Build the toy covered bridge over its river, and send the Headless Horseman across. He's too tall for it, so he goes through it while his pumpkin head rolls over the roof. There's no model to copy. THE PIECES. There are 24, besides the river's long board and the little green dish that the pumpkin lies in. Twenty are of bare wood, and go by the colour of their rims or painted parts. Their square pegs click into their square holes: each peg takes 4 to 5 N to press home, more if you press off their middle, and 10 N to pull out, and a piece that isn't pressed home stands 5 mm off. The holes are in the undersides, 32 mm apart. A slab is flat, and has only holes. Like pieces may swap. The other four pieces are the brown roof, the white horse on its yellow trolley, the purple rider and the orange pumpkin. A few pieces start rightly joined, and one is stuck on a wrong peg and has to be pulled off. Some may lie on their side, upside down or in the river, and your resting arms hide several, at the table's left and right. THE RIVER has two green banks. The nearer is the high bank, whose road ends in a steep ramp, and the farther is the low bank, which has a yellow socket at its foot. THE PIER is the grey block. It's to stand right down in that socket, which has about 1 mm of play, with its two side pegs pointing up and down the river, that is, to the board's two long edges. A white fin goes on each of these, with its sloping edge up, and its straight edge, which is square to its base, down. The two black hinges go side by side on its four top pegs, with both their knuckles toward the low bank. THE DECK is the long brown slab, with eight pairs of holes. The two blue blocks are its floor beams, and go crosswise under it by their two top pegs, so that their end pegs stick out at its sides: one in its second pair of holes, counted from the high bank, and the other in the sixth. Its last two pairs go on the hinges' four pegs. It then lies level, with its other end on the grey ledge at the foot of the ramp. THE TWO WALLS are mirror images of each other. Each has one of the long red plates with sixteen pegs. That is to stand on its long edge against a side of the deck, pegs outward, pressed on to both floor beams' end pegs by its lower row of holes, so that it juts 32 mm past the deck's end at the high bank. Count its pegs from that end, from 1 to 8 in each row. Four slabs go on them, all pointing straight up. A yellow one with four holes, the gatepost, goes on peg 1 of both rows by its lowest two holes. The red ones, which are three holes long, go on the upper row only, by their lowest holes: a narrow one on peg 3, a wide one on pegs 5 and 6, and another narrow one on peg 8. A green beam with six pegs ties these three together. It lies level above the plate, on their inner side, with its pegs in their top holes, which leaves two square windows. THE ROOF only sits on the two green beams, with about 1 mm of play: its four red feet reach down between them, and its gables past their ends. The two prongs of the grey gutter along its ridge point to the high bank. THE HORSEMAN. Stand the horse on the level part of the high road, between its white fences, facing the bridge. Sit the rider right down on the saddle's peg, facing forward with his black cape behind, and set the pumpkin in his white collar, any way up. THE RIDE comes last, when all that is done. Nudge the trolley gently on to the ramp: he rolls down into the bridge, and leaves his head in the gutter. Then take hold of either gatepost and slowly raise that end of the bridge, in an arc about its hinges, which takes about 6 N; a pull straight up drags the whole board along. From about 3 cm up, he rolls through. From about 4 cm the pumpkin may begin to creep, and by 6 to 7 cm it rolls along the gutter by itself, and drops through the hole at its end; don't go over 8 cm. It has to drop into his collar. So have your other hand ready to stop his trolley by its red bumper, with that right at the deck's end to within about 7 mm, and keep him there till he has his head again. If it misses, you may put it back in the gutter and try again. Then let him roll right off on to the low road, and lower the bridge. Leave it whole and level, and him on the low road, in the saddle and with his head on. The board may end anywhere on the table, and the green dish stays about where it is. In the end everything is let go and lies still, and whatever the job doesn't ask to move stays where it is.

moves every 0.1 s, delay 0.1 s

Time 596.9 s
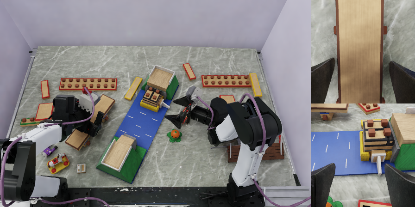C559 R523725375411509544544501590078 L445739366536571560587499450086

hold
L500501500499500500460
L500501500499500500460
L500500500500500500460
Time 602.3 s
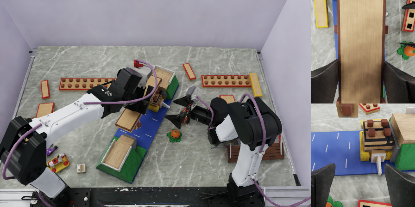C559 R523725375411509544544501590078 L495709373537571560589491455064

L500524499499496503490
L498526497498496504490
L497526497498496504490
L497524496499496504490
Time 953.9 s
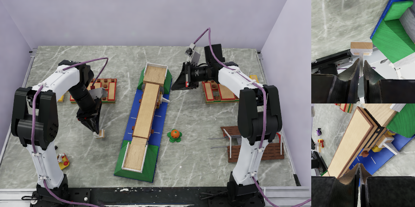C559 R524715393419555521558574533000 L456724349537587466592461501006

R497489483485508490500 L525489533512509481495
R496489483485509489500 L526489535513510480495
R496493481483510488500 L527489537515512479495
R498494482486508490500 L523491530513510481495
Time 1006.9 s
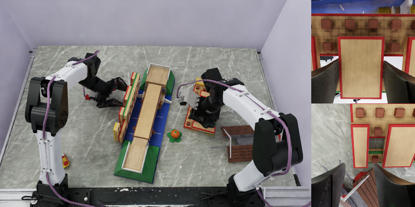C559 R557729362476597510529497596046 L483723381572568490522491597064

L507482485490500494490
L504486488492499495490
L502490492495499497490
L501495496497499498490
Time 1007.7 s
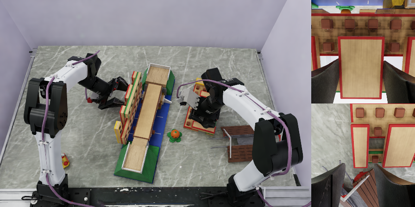C559 R557729362476597510529497596046 L485718377577562486521497598064

L499504501
L499504501
L499504501
L499504501
L499503501
L499503502
L499503502
L499503501
L499503502
L499503501
L499503501
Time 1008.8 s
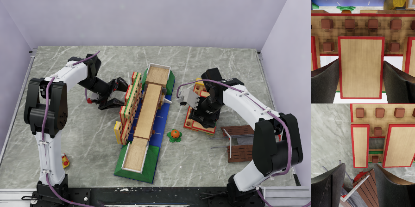C559 R557729362476597510529497596046 L485718377577562486521497598064

L499503501
L500504499
L502505497498500500490
L503506496
L504506496
L504505497
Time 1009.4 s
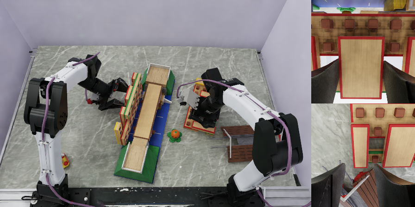C559 R557729362476597510529497596046 L485719377577562485520498598064

L505504497
L505503498
L504502498
L504502498
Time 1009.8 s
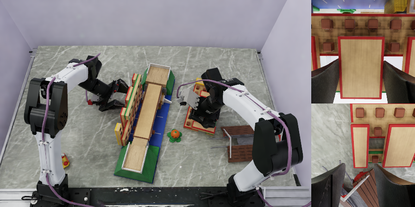C559 R557729362476597510529497596046 L485720377577562486520498598064

L503501498
L503501498
L503501497
L502501498
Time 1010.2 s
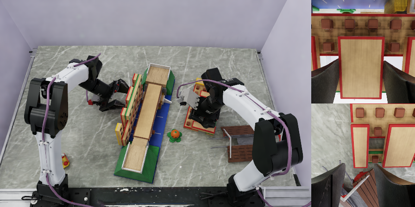C559 R557729362476597510529497596046 L486720376577562485521498598064

hold
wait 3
L501501500
L502501499501499500490
L503501500
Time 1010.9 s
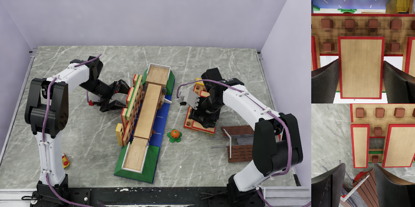C559 R557729362476597510529497596046 L486720376577562485520499598064

L503501499
L503499500
L503499499
L502499499
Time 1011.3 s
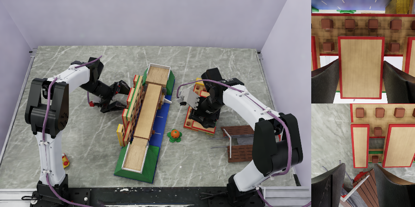C559 R557729362476597510529497596046 L487721376577562486520498598064

L502499499
L502500498
L503500498
L503500497
L503500498
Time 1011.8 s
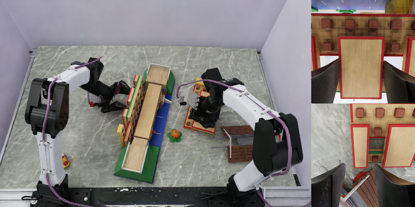C559 R557729362476597510529497596046 L487721376578561486519498598064

L503500498500500501490
L503500498
L503500497
L503500497
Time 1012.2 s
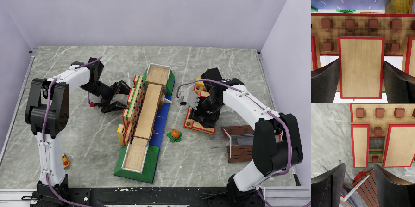C559 R557729362476597510529497596046 L487721376578561486519498598064

L503500498
L502500498
L502500499
hold
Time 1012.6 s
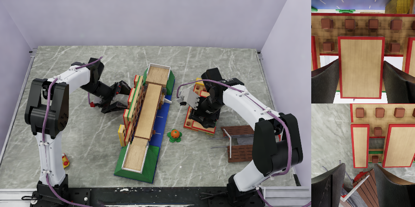C559 R557729362476597510529497596046 L487721376578561486519498598064

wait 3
L501500499
L500500498
L500500497
L500499497
L500499497
L500499497
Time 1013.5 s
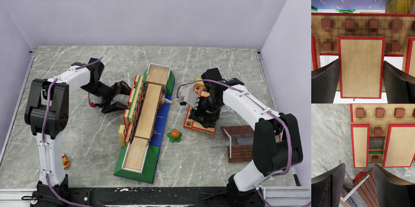C559 R557729362476597510529497596046 L487721376578561486519498598064

L500500497
L500500497
L500500497
L500500498
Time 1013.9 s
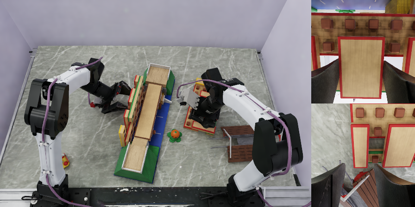C559 R557729362476597510529497596046 L488721376578562487519498598064

L500500498
L500500498
L500500498
L500500498
L500500498
L500500498
hold
hold
L500500498
L500500498
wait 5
L498500499499500499490
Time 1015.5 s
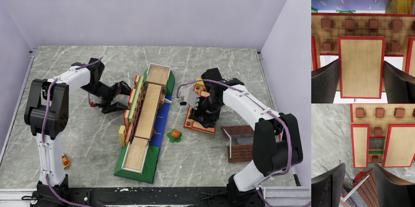C559 R557729362476597510529497596046 L488722375577562487519497598064

L497500501498500498490
L496500501498500497490
L496500502498500496490
L496499502498500496490
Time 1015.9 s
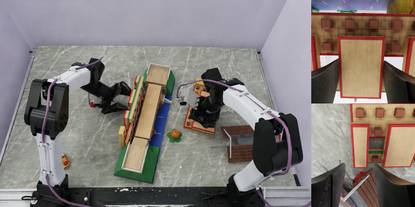C559 R557729362476597510529497596046 L488721375577562486520498598064

L496499501498500496490
L497499503498499496490
L497498504498499496490
L497498505498499496490
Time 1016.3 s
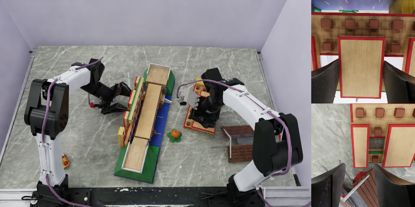C559 R557729362476597510529497596046 L487721374577562485521498598064

L497498505498499496490
L498499505498499497490
L498498505498499497490
L497498505498499497490
L498498505498498497490
L498499505499498497490
L499499504
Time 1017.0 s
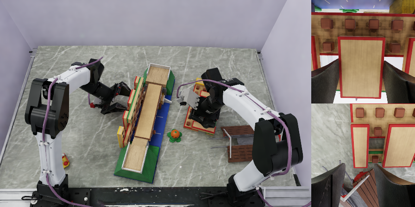C559 R557729362476597510529497596046 L487721374578560484521499598064

L499499504
L499499504
L499499504
L500499504
L500499503
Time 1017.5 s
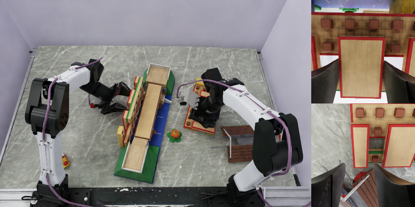C559 R557729362476597510529497596046 L487721374579560484521499598064

L500499503
L500500503
L500500502
L500500502
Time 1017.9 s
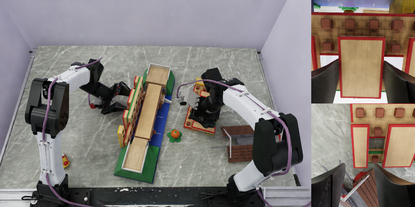C559 R557729362476597510529497596046 L487721374579559484520501598064

hold
hold
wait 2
L501501503
L501501504503501500490
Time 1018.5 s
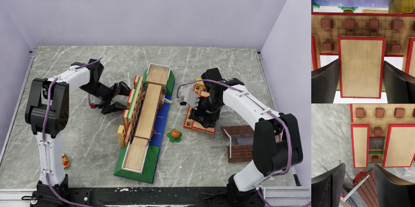C559 R557729362476597510529497596046 L487721375579559484520500598064

L502502503
L503503504
L503502503
L502502504
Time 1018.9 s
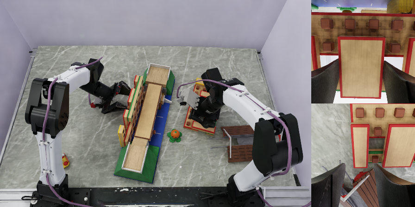C559 R557729362476597510529497596046 L487721375579559485520498598064

L502500503
L501499502
L501499502
L501499502
L501499502
L501499502
L501499502
L501500502
hold
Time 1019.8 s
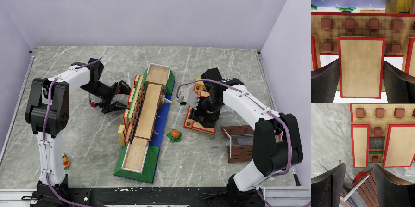C559 R557729362476597510529497596046 L487721376579559486520497598064

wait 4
L500500498
L500501496499501501490
L500501495
L500502494
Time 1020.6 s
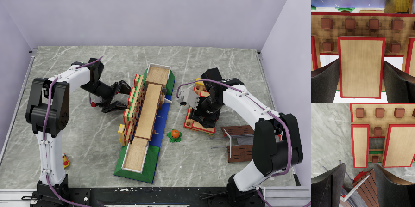C559 R557729362476597510529497596046 L488721376579559485520498598064

L500501495
L500501494
L500501495
L500500495
L500500495
L500500495
L500500495
L500500495
L500500496
L500500496
L500499497
L500500497
L500500497
L500499497
L500499497
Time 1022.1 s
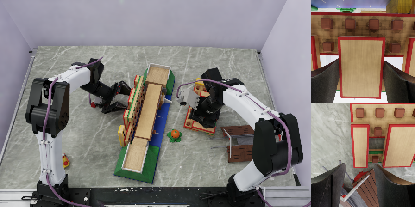C559 R557729362476597510529497596046 L487722375579559485520498598064

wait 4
L497499501
L495499503
L493499504
L491498504
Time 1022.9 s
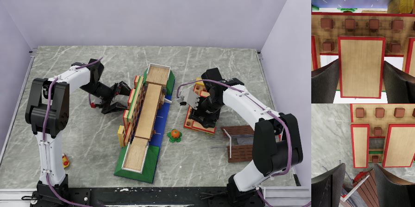C559 R557729362476597510529497596046 L487722375579560484521498598064

L491496505
L491494508499498498490
L491493510500498497490
L490492511499497496490
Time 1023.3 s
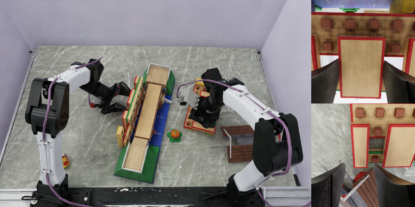C559 R557729362476597510529497596046 L487721374578560483522498598064

L494493509499498496490
L497495506499498496490
L498496506499498496490
L498497506499498496490
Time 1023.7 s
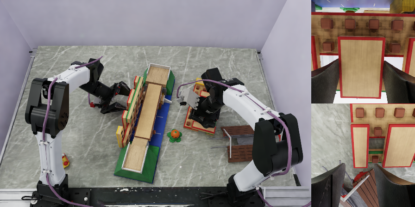C559 R557729362476597510529497596046 L487721374578560483522498597064

L498498506499498496490
L498499506499498496490
L499499505499498496490
L499499505499498496490
L499499506499498496490
L499499505499498496490
L499499506499498496490
L499499505499498496490
L499500505499498497490
L499500505499498497490
L499500505
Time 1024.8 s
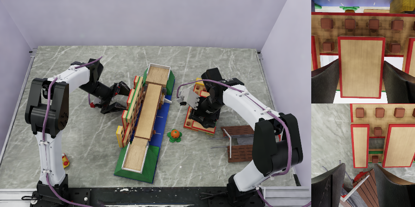C559 R557729362476597510529497596046 L487720374579559483522499598064

L500501504
L501501503
L501501503
L500501502
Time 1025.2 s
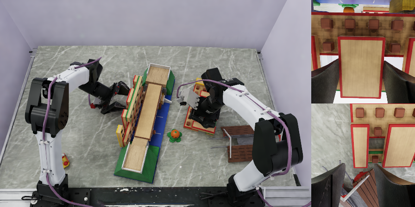C559 R557729362476597510529497596046 L487720375581556483521500598064

L499501502
L499501501
hold
hold
